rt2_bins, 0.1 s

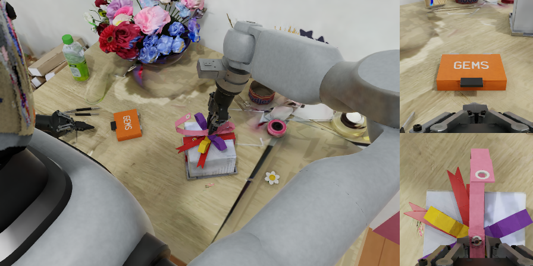R 448 27 144, -16 19 -97, 77 64 0, 19. L 324 400 41, 65 -60 -47, -68 -74 0, 0. Camera -14 -225 848, 50 31 -81, 52 -85 0

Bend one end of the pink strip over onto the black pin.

0 128 129 129 128 128 128 236 128 128 128 128 128 128 255
